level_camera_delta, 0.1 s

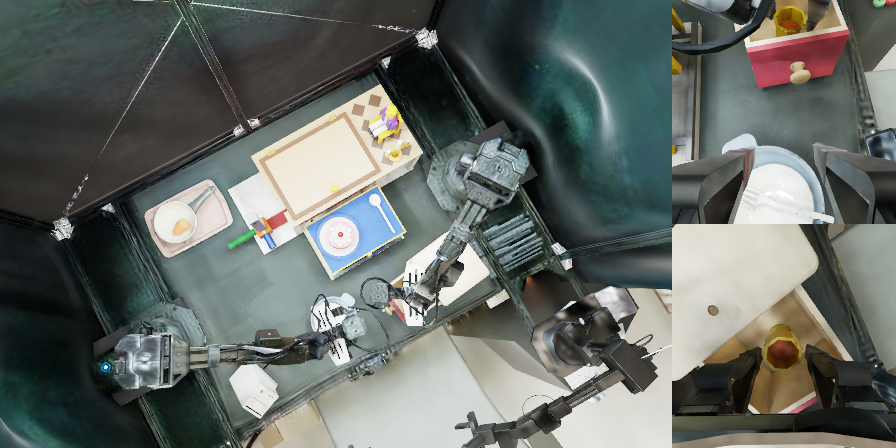R 204 1377 -1, -1 100 -3, -3 -3 -100, 44. L 41 1325 -64, 56 79 25, 40 0 -92, 41. Camera 1459, 0 99 14, 100 0 0

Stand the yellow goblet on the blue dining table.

R503508505503500499498 L500500500500500500501
